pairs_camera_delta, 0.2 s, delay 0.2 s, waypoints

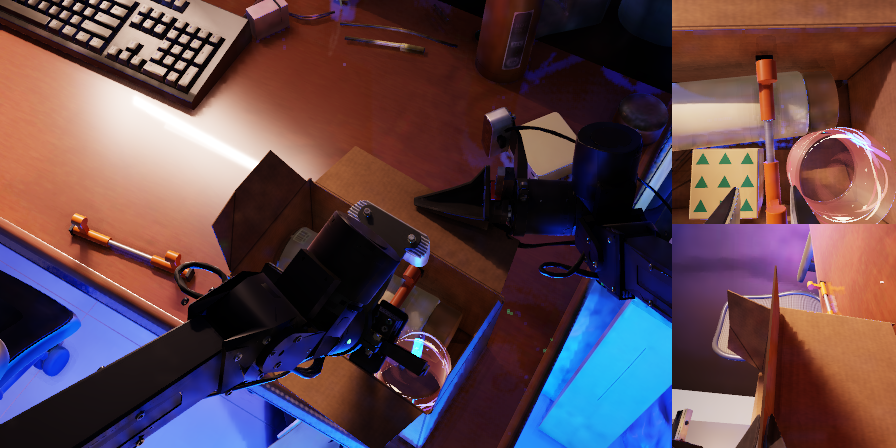R 96 -21 875, -99 -4 13, 11 36 93, 3. L 30 86 791, 34 5 94, 81 49 -32, 26. Camera 874, -2 -52 -86

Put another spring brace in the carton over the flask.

R: position x=+4 y=-1 z=+2 rotation rx=-0.8 ry=+0.4 rz=+0.5 grip=-3 | L: position x=-6 y=-1 z=-1 rotation rx=-0.4 ry=-1.9 rz=-3.1 grip=+1
